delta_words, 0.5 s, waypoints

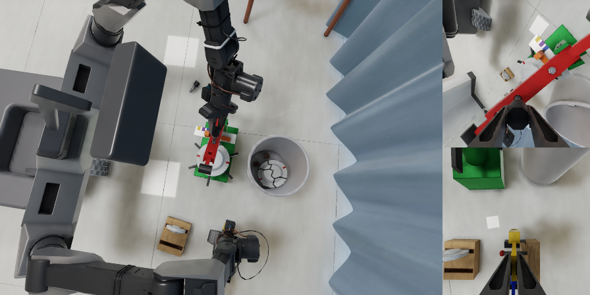R 15 887 -183, 1 100 1, 97 -1 -26, 6. L -17 685 168, -15 74 -65, 74 52 42, 26. Camera 1080, 0 99 16, 100 0 0

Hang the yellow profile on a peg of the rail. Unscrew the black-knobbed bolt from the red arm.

R down 1 tipleft 1 open 13 L right 0 tipaway 0 close 26
